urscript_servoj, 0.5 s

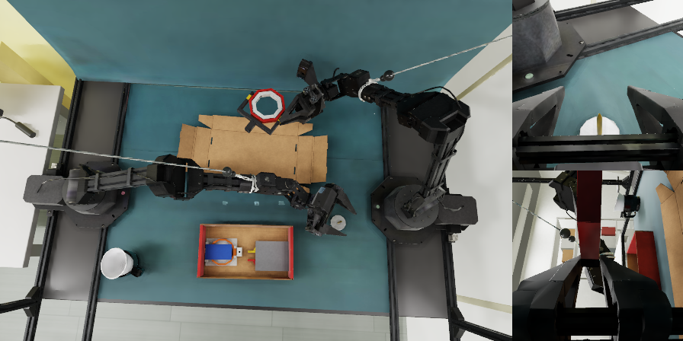R joints -57 26 20 90 92 -47, 209 -86 177, -57 82 3, 0 3 -100, 15. L joints 3 62 -40 81 -28 -72, -52 -282 63, -41 -88 -26, -91 42 -1, 64. Camera -151 -23 1026, 24 1 -97, 5 -100 0
servoj([-0.9935, 0.4515, 0.3515, 1.5738, 1.6094, -0.8153]) # right
rq_move(194) # right
servoj([0.0550, 1.0832, -0.7042, 1.4172, -0.4843, -1.2576]) # left
rq_move(1) # left

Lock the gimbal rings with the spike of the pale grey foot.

servoj([-0.9935, 0.4496, 0.3524, 1.5761, 1.6126, -0.8168]) # right
rq_move(255) # right
servoj([0.0545, 1.0752, -0.6859, 1.5692, -0.4649, -1.3810]) # left
rq_move(0) # left
